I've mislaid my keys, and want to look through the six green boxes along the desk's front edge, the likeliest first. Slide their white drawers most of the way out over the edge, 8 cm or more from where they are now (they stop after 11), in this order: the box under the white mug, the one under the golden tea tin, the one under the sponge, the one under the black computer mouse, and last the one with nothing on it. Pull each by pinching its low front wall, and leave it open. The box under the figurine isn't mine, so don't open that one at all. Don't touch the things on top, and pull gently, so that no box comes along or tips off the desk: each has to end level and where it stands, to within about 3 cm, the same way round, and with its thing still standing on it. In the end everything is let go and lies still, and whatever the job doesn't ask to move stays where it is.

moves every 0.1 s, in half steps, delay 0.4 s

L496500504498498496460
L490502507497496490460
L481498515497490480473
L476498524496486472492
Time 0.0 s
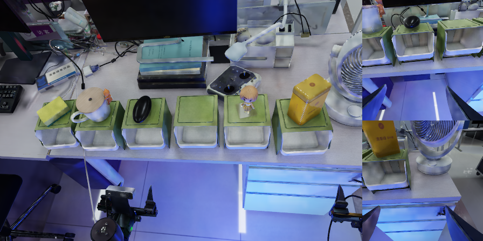C557 R586683306511525596599505487088 L437686316512527596599508486088

L472496528496482466500
L470490532497482464500
L468488534497482462500
L466488535497482462500
L468488534497480464500
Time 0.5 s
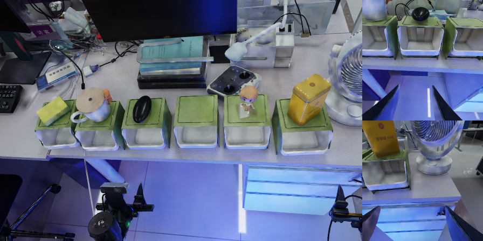C557 R586683306511525596599505487088 L433690319508533594600494493047

L468490534495480464500
L466492533495480464500
L466494533495480464500
L466496533495482464500
L466496533495480464500
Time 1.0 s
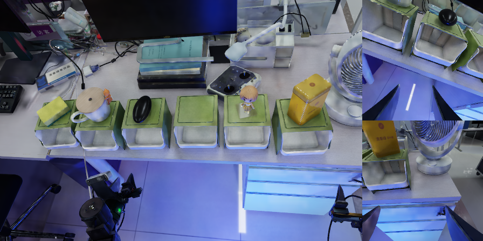C557 R586683306511525596599505487088 L425691325503540592593466512047

L466496533493480462500
L466498533493480462500
L466502531491480463500
L468504528491480463500
L468504528489482463500
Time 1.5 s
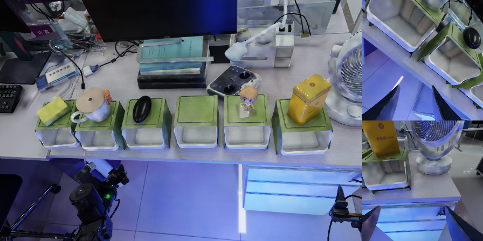C557 R586683306511525596599504487088 L417692332500547588577443530047

L468506528489482463500
L468508526489480463500
L468508526489480463500
L468506528489480463500
L470506526489482465500
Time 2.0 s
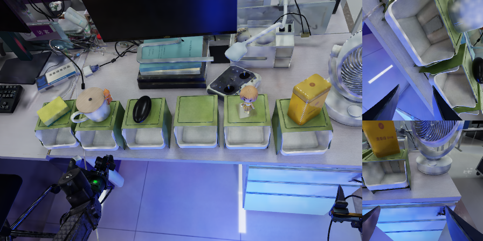C557 R586683306511525596599504487088 L409693340501553584551427546047

L481504515492488477500
L485504511494490478500
L483504513494488478500
L481504513495488480500
L489502509495492486500
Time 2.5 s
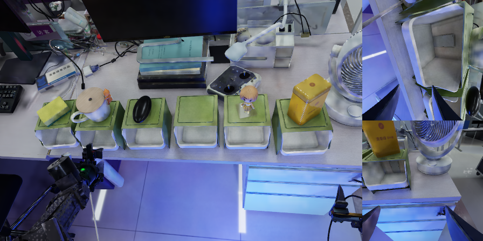C557 R586683306511525596599504487088 L402695347504560580522421558047

L491500509497496490500
L491500509500498494500
L489502509
L489500509500498496500
L487498511
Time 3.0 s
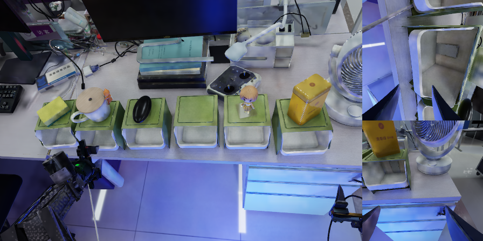C557 R586683306511525596599504487088 L398696349506563578507422562047

L492498507
hold
hold
hold
hold
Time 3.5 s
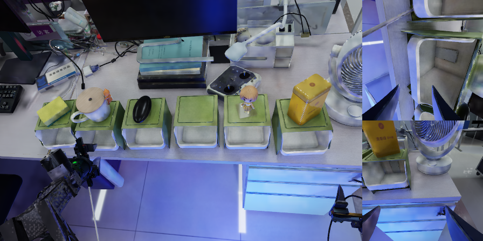C557 R586683306511525596599504487088 L396697352506563578504422563047

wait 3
R498502504498502504495 L500506504500500500495
R494502506499504510495 L501512510500500500495
R491498513499508520494 L503518520500500500494
R487496519500514528494 L502518526500500502494
R486494525501518534494 L502516524502498504494
R486490527503520538494 L499512520502498504494
R486490529503520540494 L497506512502498502494
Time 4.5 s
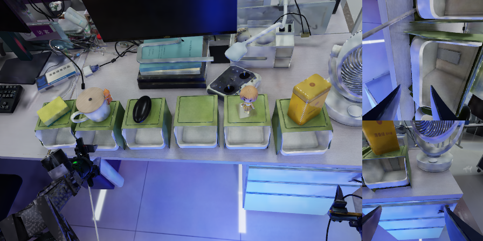C557 R585686306511529595599507486083 L396699352507563577503423563042

R484492529501520540494 L496502506500498502494
R482494529501520540494 L496498504502498502494
R484494527501520540494 L498498502502500502494
R484496527501520540494 L498500502500500502494
R482498527499518540494 L498500500500500502494
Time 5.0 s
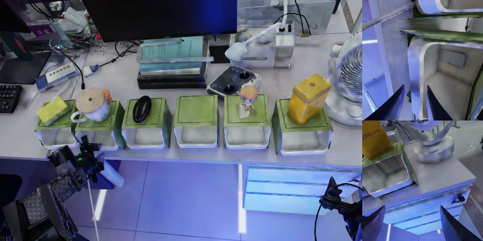C557 R581688311514537592591531473073 L397702356507563577503423563031

R482498527499518540494 L498500500500500502494
R480500528499518540494 L500500500500500502494
R480502528499518540494 L499500490500500502494
R480500528499520540494 L498502476500500502494
R478500528497518540494 L495502462500500502495
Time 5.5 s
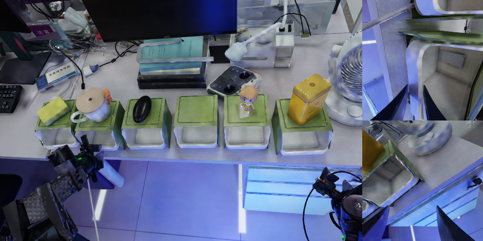C557 R576690317515546588574554459062 L397702357507563577503422563021

R478502528497518540494 L497502454500500500495
R478508526495516540494 L496502450498500500507
R478508524495516540500 L496502450
R476508524493516541500 L496502450
R478508522495516538500 L496502452
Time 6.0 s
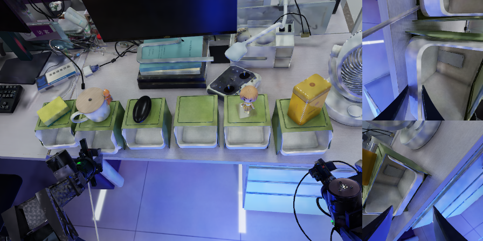C557 R571691324513553584547571448052 L396702352507563578503422563018

R485504513496510526500 L498504468
R489502513497508520500 L498502474
R489502513497508518500 L498502472
R489504511497508518500 L498502472
R491502511497506516500 L498502478
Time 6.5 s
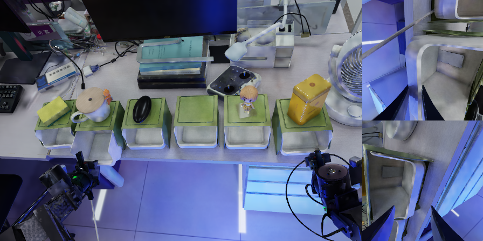C557 R566694329506560580518578440047 L395702341507563578503422563018

R494500506499504510500 L499504484
R494500506499502508500 L499502484
R493502509498502506500 L499502482
R489500513500502506500 L499504480
R489500513 L499504482
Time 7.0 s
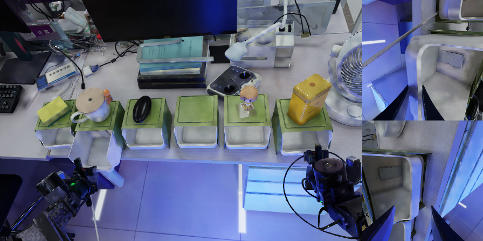C557 R564695332503562578504578438047 L395702337507563578503422563018

R495496508 L499502488
R498494506 L499502492
R500494504 L500502494
R500494504 L500502496
R500494504 L500502496
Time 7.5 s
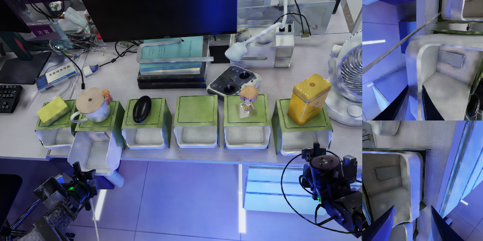C557 R563696333502563577500578437047 L395702334507563578503422562018

R500494502 L500502496
R500496502 L500502496
hold
hold
hold
hold
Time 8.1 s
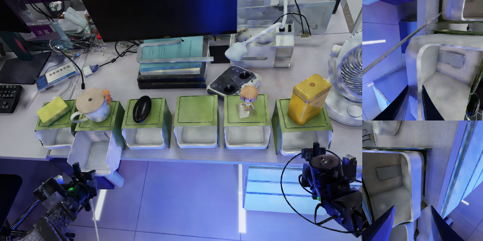C557 R563696334502563578500578437047 L395702333507563578503422563018

R504506506500500502495 L500502498500500500538
R507514510500500502495 L500502498500500500538
R505524516498498500494 L502494494502502500525
R503530520498498500494 L501488490502502500506
R500526522498498500494 L503480480
R496516522500496500494 L502474474
R495508512500496500494 L494476472
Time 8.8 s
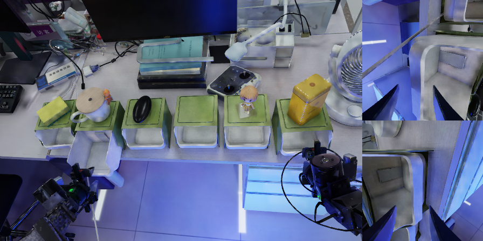C557 R563697335502562578499578438042 L394702332506563577503423563053

R496506502500496500494 L486478477
R496504500500498500494 L473480486
R498504498498498500494 L463482491502506500500
R498506496498498500494 L452488496502506500500
R498506496498498500494 L446488496502506500500
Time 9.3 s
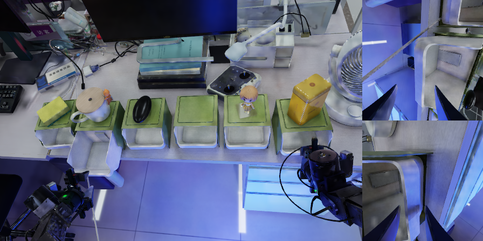C557 R564701340502562578499578438032 L392698326505563577502423563056

R498506496498498500494 L442488506504506500500
R498504498498498500494 L443488514504506500500
R499504486498498500494 L448488528504506498500
R500504476500500500494 L453488540504506498500
R501504462500500500495 L459488549504506498500
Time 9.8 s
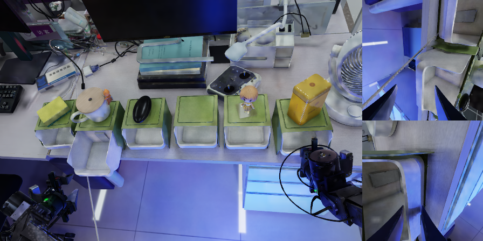C557 R564701340502562578499578438021 L380695324506564577503423564056

R503504454498502500495 L466490557
R502504452498502500507 L468490560
R502506450 L468492560
R502504452 L470492556
R503504458 L473494548500502500500
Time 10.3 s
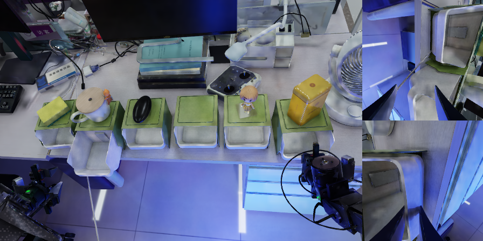C557 R564701335501562579499579438018 L366694332507563577504423563056

R502504470 L481494538
R502504472 L488496529
R502504472 L490496523
R502504474 L491496521
R504504478 L493496519
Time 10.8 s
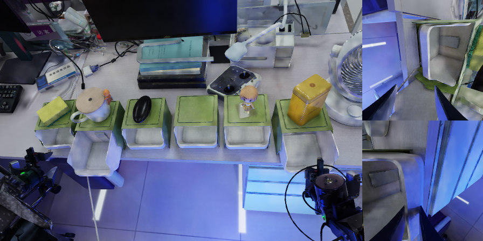C557 R563701324500562579499579438018 L359693345509563577506422563056

R503504486 L497498514
R503504486 L499498510
R503504484 L497496512
R503504482 L497496514
R503504484 L497496512
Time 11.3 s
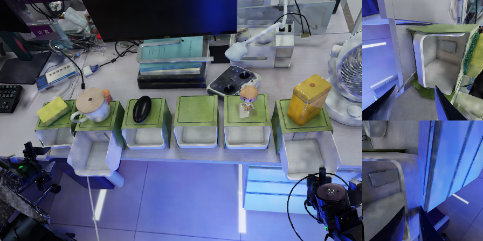C557 R563701319500562579499579438018 L356692349509563577506423563056

R503504490 L499496508
R504504494 L500496506
R504504496 L500496506
R504504496 L502496506
R504504498 L502498504
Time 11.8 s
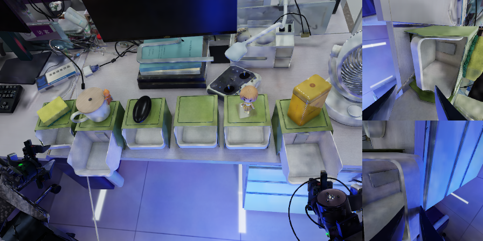C557 R563701316501562579499579438018 L355692351509563577506423563056

R504504498
R504504498
R504504498
R504504498
R502502498
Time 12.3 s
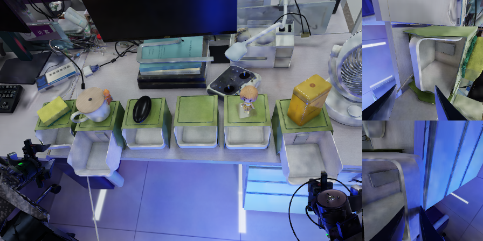C557 R563701316501562579499579438018 L355692351509563577506423563056

hold
hold
hold
hold
R502500500500500498529 L501508508502496500495
R502498500500500498529 L503516516500492500495
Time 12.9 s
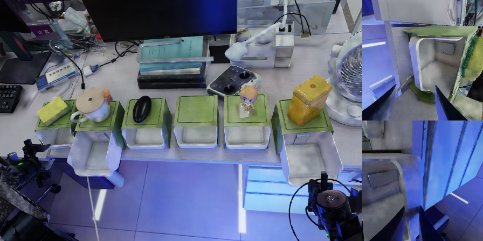C557 R563702315501562578499578438018 L356692351510563577505422563056

R497488492502498500517 L506526524500488500494
R495480484 L506532530498486500494
R498474472 L502534532498484500494
R499472462 L500534532498482500494
R499476464 L496528526498488502494
R500480472 L494522523498492502494
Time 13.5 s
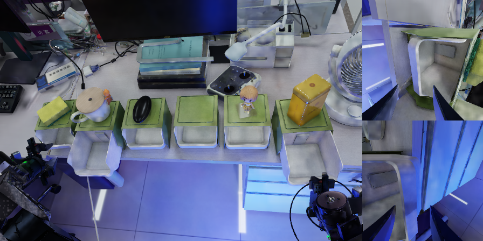C557 R564701314502562578500578438045 L357695355506562578502422562049

R501490486 L491512511500496502494
R500494496 L492504505500498502494
R498494502 L492500501500498502494
R496494502 L494500498500498502494
R496494504 L496500498498498502494
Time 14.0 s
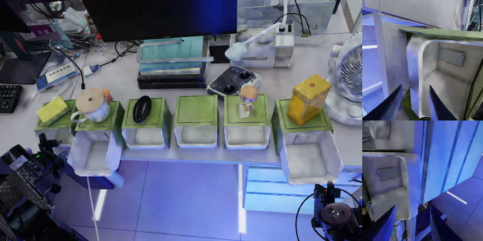C557 R564695307502562578500578438045 L358702362502563578498422563038

R498494504 L496500496498498500494
R496494504 L496502496498498500494
R496496502 L498502498498498500494
R496496502 L498500498500498500494
L500500500500500500494
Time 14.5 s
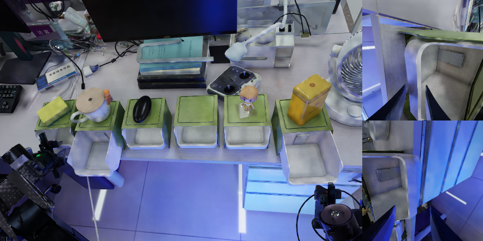C557 R564695306502563578500578437045 L358702363501563578498422563027

L501500488500500500494
L500502476500500500494
L501502460500500500495
L501504454500500500495
L500502450498500500507
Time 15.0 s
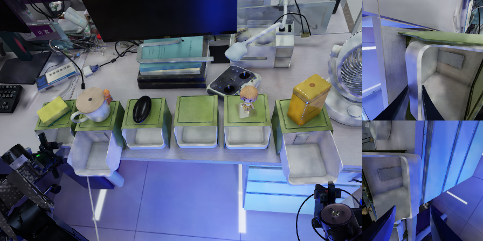C557 R564695307502562578500578438045 L357702362500563578498422563018

L502502450
L502502450
L503502454
L502500470
L502500474
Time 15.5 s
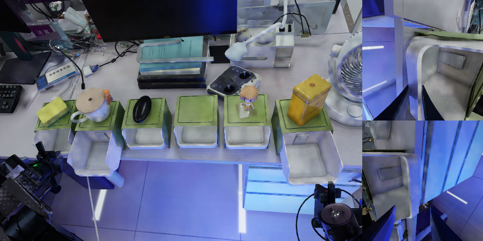C557 R564695307502562578500578438045 L357702353500563578497422563018

L504498474
L504498474
L505498480
L503498488
L503498490
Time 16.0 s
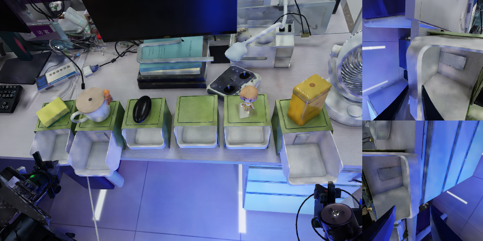C557 R563695307501562578500578438045 L357703344499563577497423563018

L505498486
L505498484
L505496486
L505496492
L504496496
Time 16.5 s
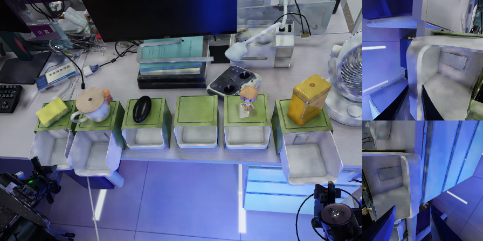C557 R563695307501562578500578438045 L357703340499564577497423564018

L504496500
L504496500
L504496500
L504496500
L504496500
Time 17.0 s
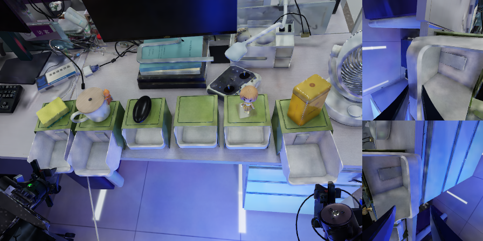C557 R563695307501562578500578438045 L357703338499564577497423564018

L504496502
L504496502
L504498502
L502498502
L502498502
L502498504
L502496502502502500529
L500496500502502500529
L495492484498498502517
L494484468
L508478451
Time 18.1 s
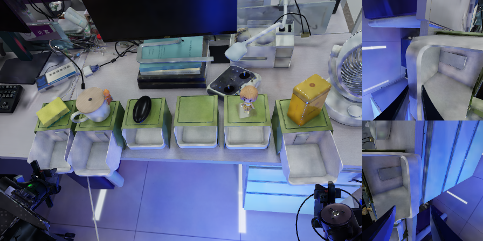C557 R563695307501562578500578438045 L358702338501563578498422563023

L524480442
L549492456
L566504471
L563510481
L559508488
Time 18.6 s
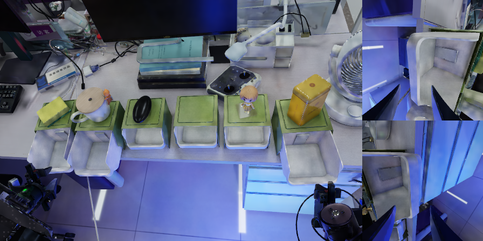C557 R563695307501562578500578438045 L359697332501561579498421561046

L561508489494496502500
L563510489494496502500
L539510491494496502500
L539510491494496500500
L551508488494496502500
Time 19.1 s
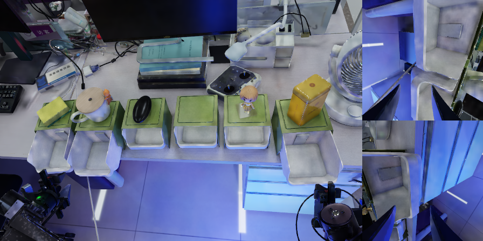C557 R563695307501562578500578438045 L376695327503561579499421561046

L565510489496496500500
L537510491496494502500
L537508491494494502500
L549508490494494502500
L563510489494496500500
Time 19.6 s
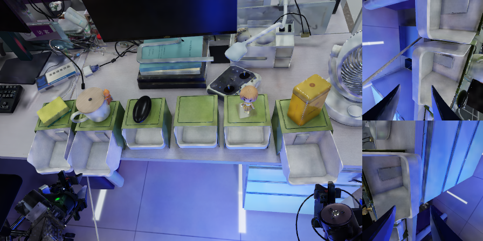C557 R563695307501562578500578438045 L391695325504561579500421561046

L537512489494494500500
L537512489494492500500
L551512488492492501500
L563512487494494500500
L535512489492490501500
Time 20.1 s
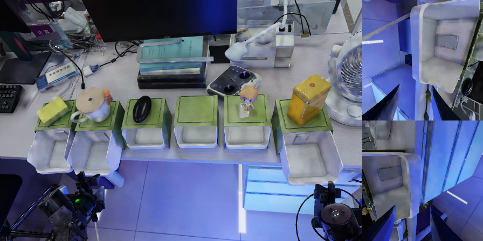C557 R563695307501562578500578438045 L406695324505560580502420560046

L533512490492490501500
L547512488494490502500
L559512488494492500500
L529512490494488502500
L527510506494488502500
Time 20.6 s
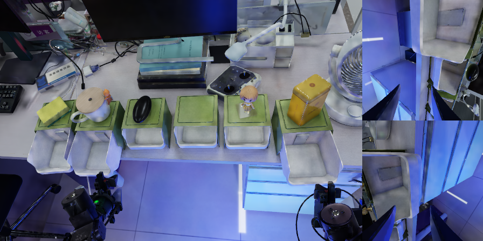C557 R563695307501562578500578438045 L420695322506561579503421561046

L540510519494490504500
L540502525498490504500
L520492549504488504500
L505494570504488504500
L506492580504492504500
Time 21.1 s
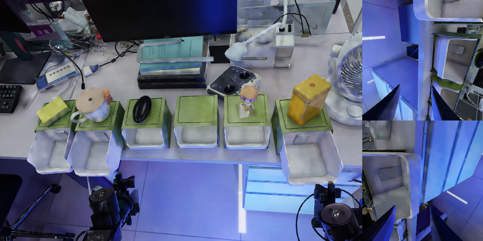C557 R563695307501562578500578438045 L435697321508563577504423563046

L502490576506492504500
L495494565504492504500
L492496553502494506500
L493498543502494506500
L493498535502494506500
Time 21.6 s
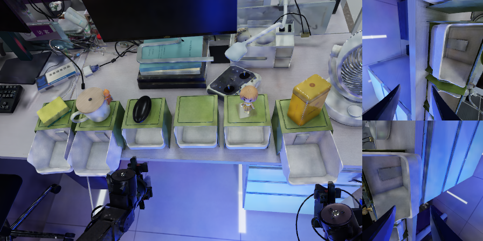C557 R563695307501562578500578438045 L442697333507564576503423564046

L492500525502494506500
L490500521500494506500
L490500521500494506500
L490500521500494506500
L489502519500494506500
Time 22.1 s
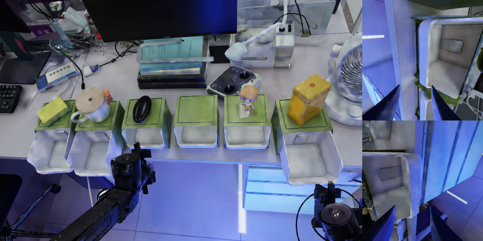C557 R563695307501562578500578438045 L444697343507563577503423563046

L489500519500494504500
L487500517500494504500
L489502511500496506500
L488502505500496506500
L488502505500494506500
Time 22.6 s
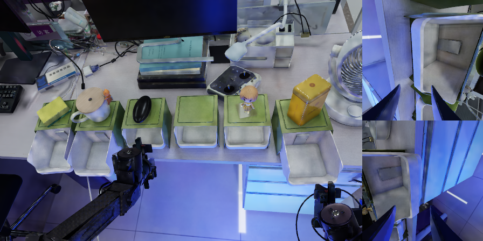C557 R563695307501562578500578438045 L444696347507563577503423563046

L488502505500494506500
L488502505500494506500
L490500503502496504500
L494500502
hold
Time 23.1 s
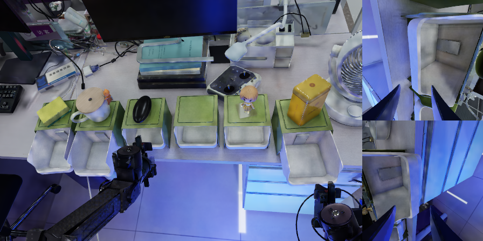C557 R563695307501562578500578438045 L444697349507564577503423564046

L496504498
L498502498
hold
L500508504498500500495
L503514508498500500495
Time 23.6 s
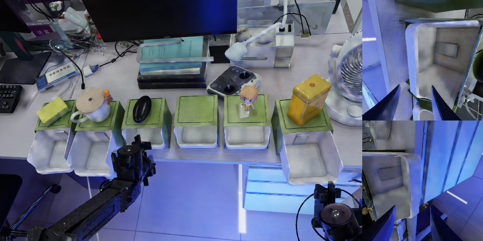C557 R563695307501562578500578438045 L443696349505563578503422563046

L503518518500500500494
L506514528504502500494
L506510528504502500494
L504506526504502498494
L503500516504500498494
L505496508502502498494
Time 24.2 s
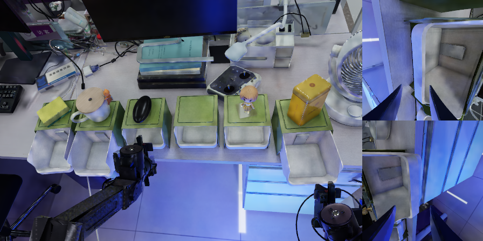C557 R563695307501562578500578438045 L443700351504564576504424564039

L504496504502502498494
L504496504502502498494
L504496504500502498494
L504498502500502498494
L502500500500500500494
